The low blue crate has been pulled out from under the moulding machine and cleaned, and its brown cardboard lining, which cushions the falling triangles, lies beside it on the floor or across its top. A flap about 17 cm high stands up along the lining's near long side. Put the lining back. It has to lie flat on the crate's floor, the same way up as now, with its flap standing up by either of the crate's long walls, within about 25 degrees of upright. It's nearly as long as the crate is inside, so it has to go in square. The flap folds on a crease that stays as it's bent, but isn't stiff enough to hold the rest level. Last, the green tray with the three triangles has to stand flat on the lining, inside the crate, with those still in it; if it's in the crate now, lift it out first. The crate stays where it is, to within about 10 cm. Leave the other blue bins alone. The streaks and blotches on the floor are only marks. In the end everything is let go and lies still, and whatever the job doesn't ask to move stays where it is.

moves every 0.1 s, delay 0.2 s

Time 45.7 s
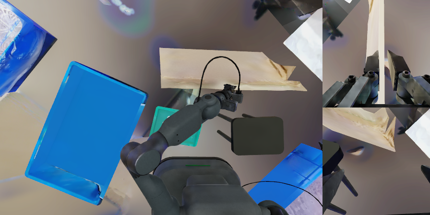C596 R715771189463557573589500545102e689743062 L604781250563574526500533406012e484688188

L488438508503496499490e482481481
L482440499503496498490
L480441494503495499490
L476443492503495499490
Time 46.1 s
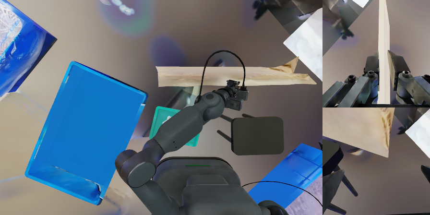C596 R715771189463557573589500545102e689743062 L599759252562573530504535406012e479680181

L476442491503495499490
L475442491503495499490e483473464
L475442491503495500490e487471462
L474443492503494500490
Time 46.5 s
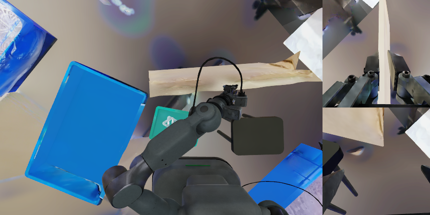C596 R715771189463557573589500545102e689743062 L588739248559572536511536408012e471672169

L473444494503494500490
L474444493503495499490
L474442493504494499490e496475458
L473445493504494499490e499474456
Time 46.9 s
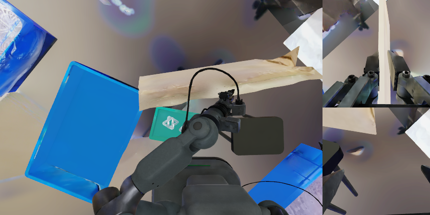C596 R715771189463557573589500545102e689743062 L577719243556572541517538409012e466663155

L471451492504495501490
L468467491503495500490
L467479489503495499490
L468487486502495499490e490495462
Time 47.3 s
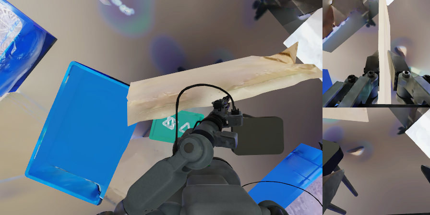C596 R715771189463557573589500545102e689743062 L566702239552571547524541412012e463657140

L469493484501496500490e493494459
L467495484502496501490
L466498485501496500490
L468498484501497500490e488507466
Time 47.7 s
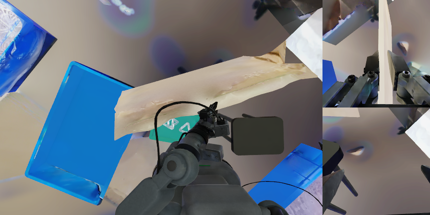C596 R715771189463557573589500545102e689743062 L553700233549571551529542414012e458658127

L468498483502497500490e492505463
L467497484502496500490
L467498484501496500490
L468498484501496500490
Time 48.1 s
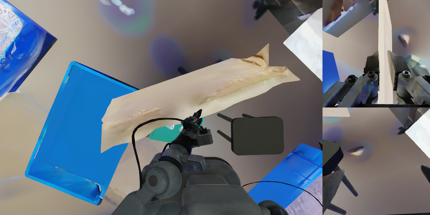C596 R715771189463557573589500545102e689743062 L540701226547571553533542415012e452662114

L469497484502497500490e495511465
L469497484502497500490e499508462
L466498484502496500490
L466498484502496500490
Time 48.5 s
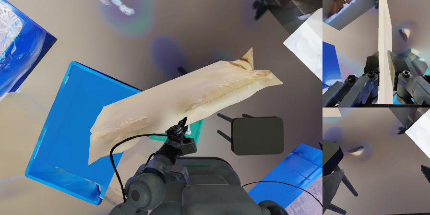C596 R715771189463557573589500545102e689743062 L527702219544571555536543417012e448669103

L468498483501496499490e500513467
L468497484502496499490e506507463
L466497484502496500490
L466498484502496500490
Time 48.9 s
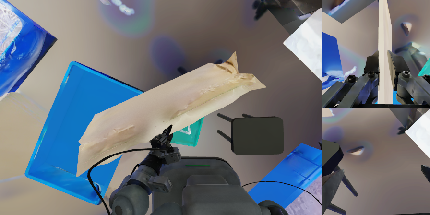C596 R715771189463557573589500545102e689743062 L514703212541570558540543419012e447675090

L468498484502496500490e510507468
L468497485502496500490e517500465
L465498484501496501490
L465498484501496500490
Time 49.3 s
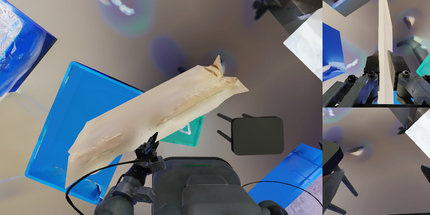C596 R715771189463557573589500545102e689743062 L501704205538570561544544422012e449679078

L465497485502495500490e515506473
L465496485502495500490e517503473
L464497484501496500490
L465497484502496500490
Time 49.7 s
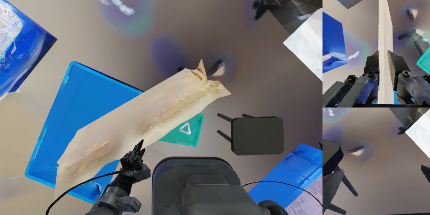C596 R715771189463557573589500545102e689743062 L488705198534570562547544424012e454681067

L465497485502495500490
L465497484502496500490
L465497484502496500490e514503483
L465497484502495500490e516501484
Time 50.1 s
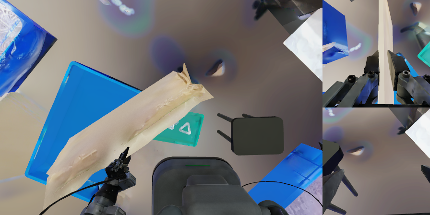C596 R715771189463557573589500545102e689743062 L475706191532570564551545426012e459684060

L464497483501495500490
L465498483501496500490
L464497484502496500490
L464497484502495500490e514497490
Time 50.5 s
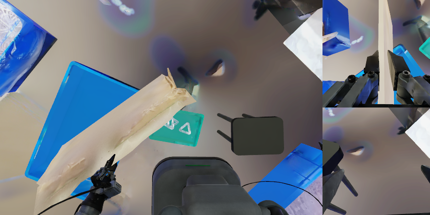C596 R715771189463557573589500545102e689743062 L462706184528570566554545429012e463685054

L464497483502495500490e516493491
L464498483501495500490
L464499483501496500490
L464498483502496501490
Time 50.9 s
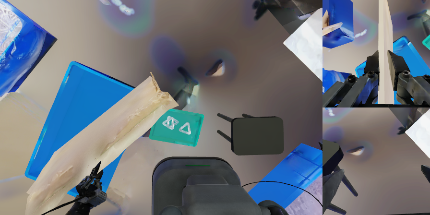C596 R715771189463557573589500545102e689743062 L449707178525569568558545432012e467685051

L464497483502495501490e512491496
L464497482502495500490e513486498
L463499482501495500490
L463499483501495500490
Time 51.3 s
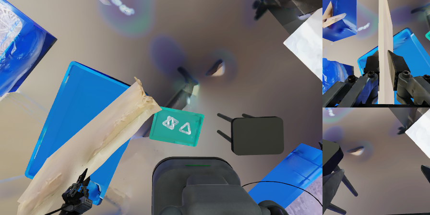C596 R715771189463557573589500545102e689743062 L436707171521569570560547435012e469684050

L464498483501495501490
L466498484502496501490e505489503
L478497490502497500490e508484504
L479498491500497500490
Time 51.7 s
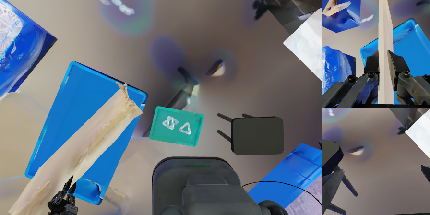C596 R715771189463557573589500545102e689743062 L424708164518568571563547438012e470682050

L480498491500498500490
L480498491501497501490
L484497493502497501490e506488504
L487497494e507485505
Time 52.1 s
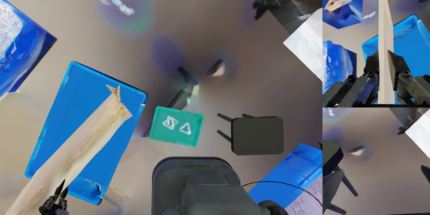C596 R715771189463557573589500545102e689743062 L417709161516569571565547440012e471679052

L487498494
L489498496
L491496497
L491497497501498500490e505488506
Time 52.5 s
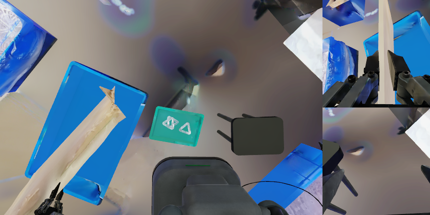C596 R715771189463557573589500545102e689743062 L413709159515568572566547441012e473676053

L491497497e507485506
L491498496
L494497498
L497496500
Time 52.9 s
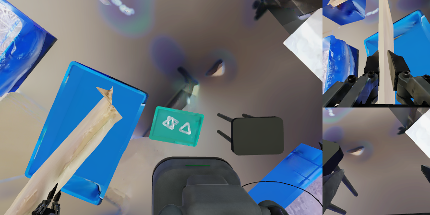C596 R715771189463557573589500545102e689743062 L411709157514568572567547442012e473673054

L498496501
L498496501
L499497501
L500498501
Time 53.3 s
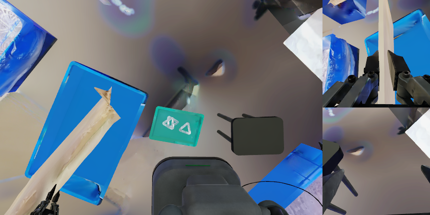C596 R715771189463557573589500545102e689743062 L410709157514568572567547443012e473673055

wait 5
L500503500
L500506501499499500490
L500516502
L501525501499498500490e507494500
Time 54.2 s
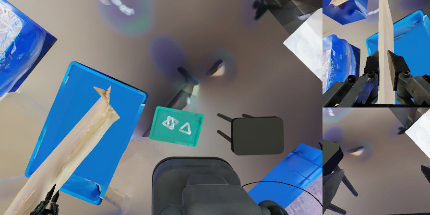C596 R715771189463557573589500545102e689743062 L410709158513567573567548443012e474672054

L502533501e507495499
L502538500
L500540503499498500490
L498539506
